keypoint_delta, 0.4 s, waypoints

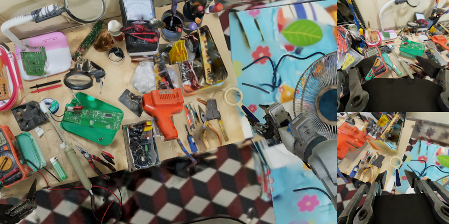R 258 955 139, -37 79 49, 79 0 61, 53. L -381 813 -48, 4 60 80, 100 0 -5, 101. Camera 1059, 0 99 14, 100 0 0

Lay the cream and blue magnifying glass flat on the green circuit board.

R497526515512508492495508484
